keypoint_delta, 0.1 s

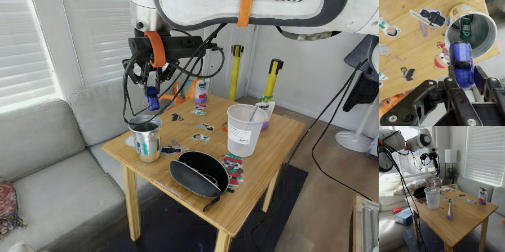R -98 220 538, -12 96 26, -92 -1 -40, 30. Camera 441, 1 53 85, 100 -1 0

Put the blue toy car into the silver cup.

R475526489477497501515498515
